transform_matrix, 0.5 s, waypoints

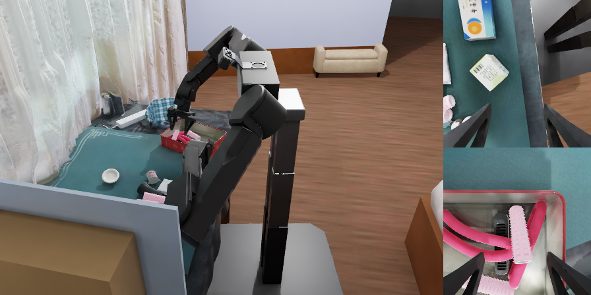R 409 -343 61, 22 36 -91, 86 -51 1, 72. L 283 90 117, -8 -25 -96, -95 31 -1, 61. Base. Camera 233 1224 1035, -1 -83 -56, -100 1 0
right matrix: 0.464 0.858 0.220 0.409 0.781 -0.513 0.356 -0.343 0.419 0.007 -0.908 0.061; gripper: 0.072
left matrix: -0.304 -0.950 -0.076 0.283 -0.916 0.313 -0.252 0.090 0.263 -0.007 -0.965 0.117; gripper: 0.061
base: 0.000 0.000 0.000

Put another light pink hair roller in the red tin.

right matrix: 0.464 0.859 0.216 0.402 0.784 -0.512 0.350 -0.325 0.411 0.007 -0.911 0.088; gripper: 0.073
left matrix: -0.301 -0.950 -0.084 0.283 -0.916 0.312 -0.252 0.090 0.266 0.001 -0.964 0.117; gripper: 0.062
